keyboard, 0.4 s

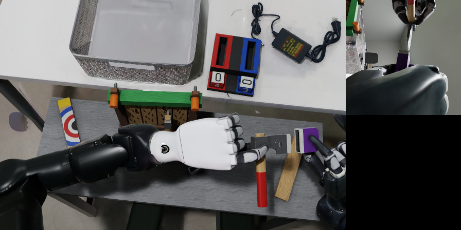R 231 624 198, -77 -29 58, 14 -95 -29, 16, tips -29 90 166, -31 131 175, -32 98 117, -51 101 113, -69 103 108. L 147 602 175, 93 27 24, 35 -87 -36, 14, tips -12 101 167, -14 138 177, 0 104 118, 20 108 119, 38 109 119. Camera 875, 0 93 36, 100 0 0

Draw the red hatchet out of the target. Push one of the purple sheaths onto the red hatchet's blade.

R> a9 r2 s3 e1 x16 L> x14
